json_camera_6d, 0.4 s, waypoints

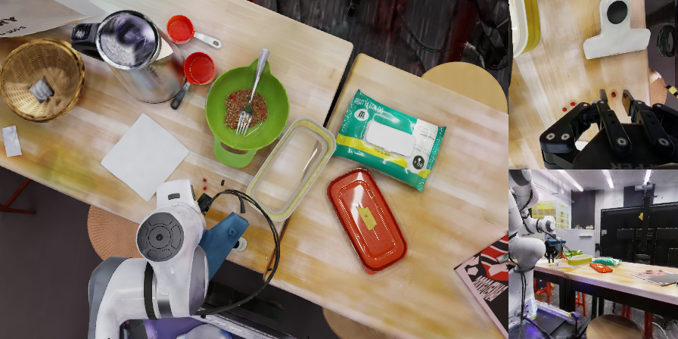R -131 114 948, 2 4 100, -57 82 -2, 29. Camera 991, 0 -4 -100
{"arm": {"position": [-0.131, 0.114, 0.948], "rotation": [0.818, 0.573, -0.037, -0.574, 0.818, -0.023], "gripper": 0.029}}

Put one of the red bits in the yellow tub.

{"arm": {"position": [-0.142, 0.114, 0.963], "rotation": [0.816, 0.577, -0.019, -0.577, 0.816, -0.039], "gripper": 0.028}}
